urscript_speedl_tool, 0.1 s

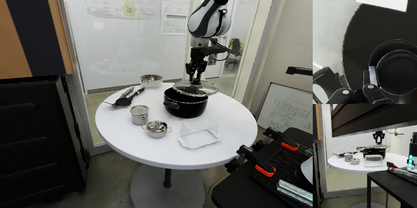R 215 241 800, 2 100 1, -84 2 -54, 48. Camera 423, 1 44 90, 100 -2 0

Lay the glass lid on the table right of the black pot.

speedl(in_tool([0.097, -0.222, 0.008, 0.00, 0.00, 0.00]), a=5)
rq_move(233)
